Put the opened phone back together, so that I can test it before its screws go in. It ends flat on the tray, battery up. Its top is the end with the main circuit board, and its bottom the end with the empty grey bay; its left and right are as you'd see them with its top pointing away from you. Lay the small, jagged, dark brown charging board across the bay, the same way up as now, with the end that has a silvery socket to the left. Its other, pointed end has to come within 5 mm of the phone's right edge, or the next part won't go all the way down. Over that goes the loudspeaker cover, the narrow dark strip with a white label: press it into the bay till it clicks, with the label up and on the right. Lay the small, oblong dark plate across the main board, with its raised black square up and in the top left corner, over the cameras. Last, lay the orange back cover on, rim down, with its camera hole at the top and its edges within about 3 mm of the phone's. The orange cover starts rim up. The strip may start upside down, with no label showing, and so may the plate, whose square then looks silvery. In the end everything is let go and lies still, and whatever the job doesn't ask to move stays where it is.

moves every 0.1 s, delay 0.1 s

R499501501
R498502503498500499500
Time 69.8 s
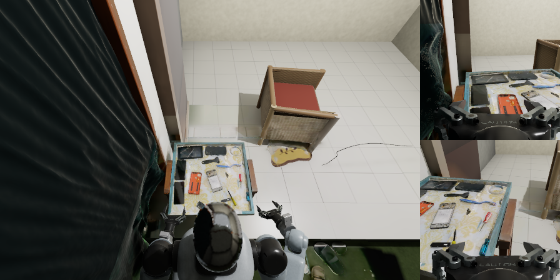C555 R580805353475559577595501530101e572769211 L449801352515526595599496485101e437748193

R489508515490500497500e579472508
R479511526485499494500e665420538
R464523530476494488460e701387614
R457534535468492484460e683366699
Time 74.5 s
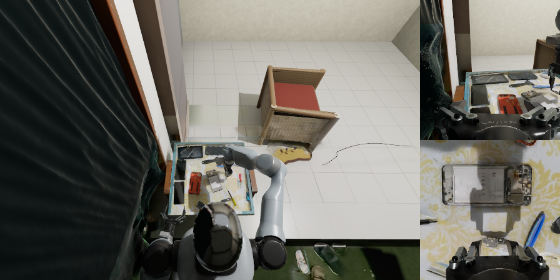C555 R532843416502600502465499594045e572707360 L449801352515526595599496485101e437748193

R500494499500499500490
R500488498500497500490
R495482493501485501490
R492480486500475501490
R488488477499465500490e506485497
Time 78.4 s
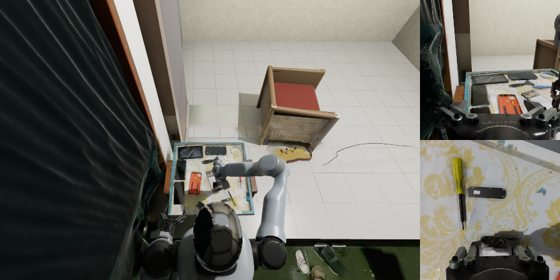C555 R516845388499600501408499461045e575707360 L449801352515526595599496485101e437748193

R500500500500500500509
R500501500500500500506
hold
hold
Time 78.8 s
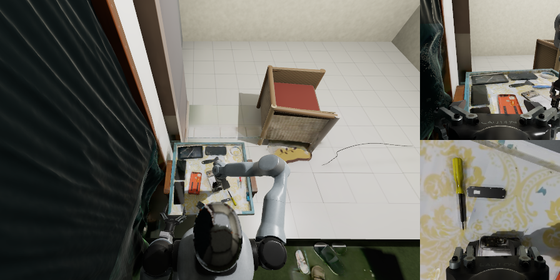C555 R516846388499600501408499461053e575706360 L449801352515526595599496485101e437748193

hold
R500495500
R500491500
R501480498
R502471495
R509478482500501501523
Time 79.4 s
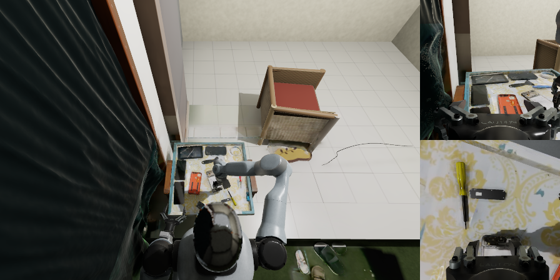C555 R517840388499600501408500461053e577703359 L449801352515526595599496485101e437748193

R515489469499502501523
R522499457498503501516
R523501456499504502500
R518509465
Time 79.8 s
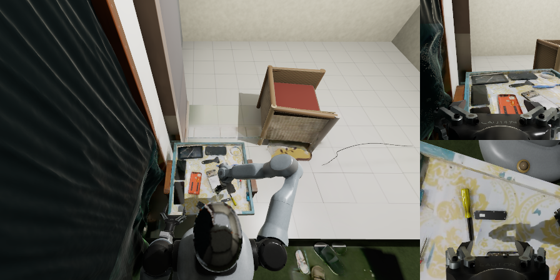C555 R523836376497600501406498465075e586698355 L449801352515526595599496485101e437748193

R511515477
R504514489
R502511494
R499505499
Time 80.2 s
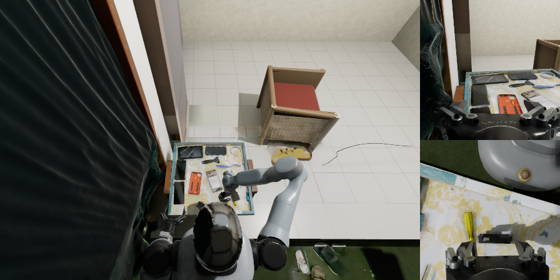C555 R527841368497600501406497466075e591700353 L449801352515526595599496485101e437748193

R499502500
hold
hold
hold
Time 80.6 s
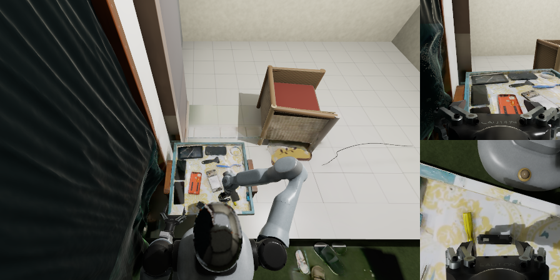C555 R527841368497600501406497466075e591701354 L449801352515526595599496485101e437748193

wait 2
R500504499
R499508499499501500500
R499510499
R499509500
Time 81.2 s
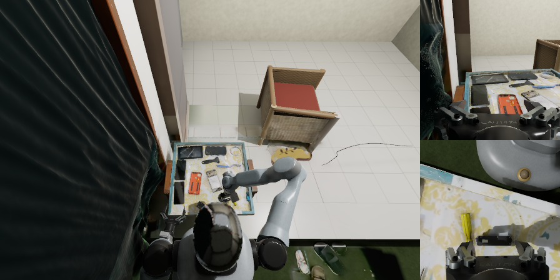C555 R527844368496600500406497467075e590702354 L449801352515526595599496485101e437748193

R500507500
R501505500
R501504500
R500504500
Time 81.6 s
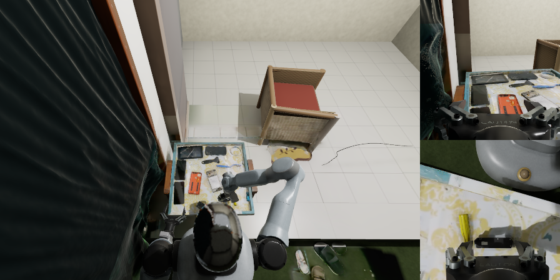C555 R527846368496600500406497467075e589704355 L449801352515526595599496485101e437748193

R500503500500500501460
R500501501500500501460
R500501500500500500460
R500501499500500500460
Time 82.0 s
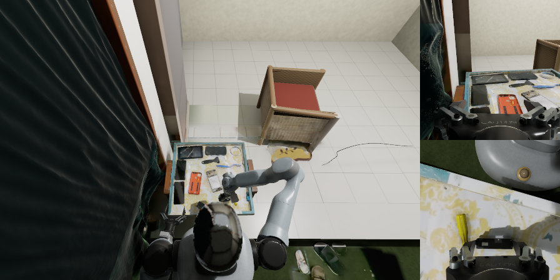C555 R527847368496600500406496467067e589705355 L449801352515526595599496485101e437748193

R501498500500500500460
R501496500
R500491499
R500487499
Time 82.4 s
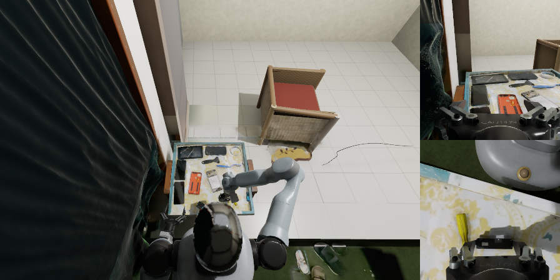C555 R527846368496600500406496467067e590704354 L449801352515526595599496485101e437748193

R500490500
R500496500
hold
hold
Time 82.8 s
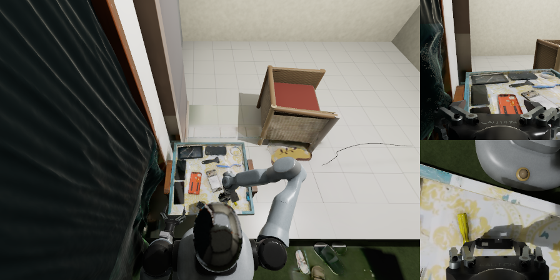C555 R527843368496600500406496467067e590702354 L449801352515526595599496485101e437748193

hold
R500493501
R498487503
R488481517501500499490
R480479527501499498490
R471487540502499497490
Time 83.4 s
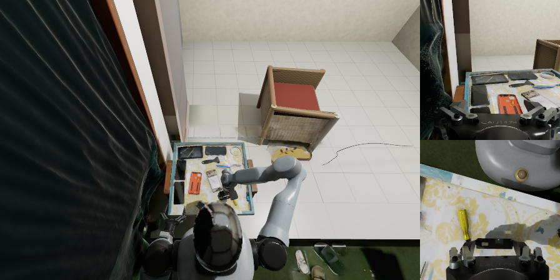C555 R524838371497600499406497467067e588700355 L449801352515526595599496485101e437748193

R469496545503500496490
R476509534502500498490
R486516523501500499490
R496516510
